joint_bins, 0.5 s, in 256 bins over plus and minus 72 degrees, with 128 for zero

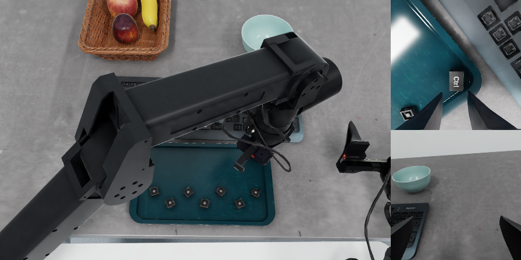R joints 1 1 0 -11 1 4, 239 -304 127, 97 0 -24, -2 -100 -7, 88. L joints -61 144 134 -79 -1 -108, 239 -120 43, -1 1 -100, 75 -66 -1, 22. Camera -33 5 623, 48 0 -87, -1 -100 0

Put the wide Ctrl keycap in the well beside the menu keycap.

128 128 128 128 128 128 255 128 127 121 134 128 129 67
